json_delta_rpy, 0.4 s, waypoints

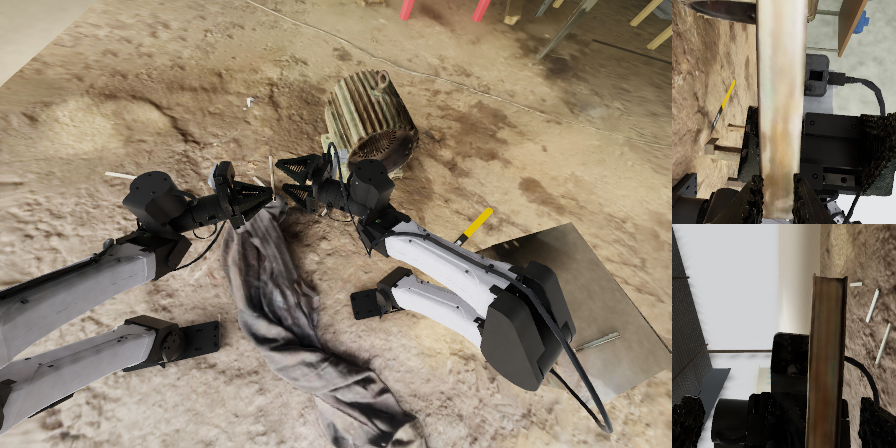R 266 -41 248, 53 84 -4, -3 -3 -100, 77. L 243 0 225, 22 -97 -5, 8 -4 100, 17. Camera -43 -46 651, 41 -18 -90, -20 -97 10

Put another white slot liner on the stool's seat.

{"right": {"position": {"x": 21.9, "y": 22.4, "z": -5.7}, "rotation": {"roll": 1.2, "pitch": -0.5, "yaw": -2.0}, "grip": 0.83}, "left": {"position": {"x": -3.5, "y": -3.3, "z": 20.2}, "rotation": {"roll": -2.4, "pitch": -4.2, "yaw": -1.6}, "grip": 0.00}}
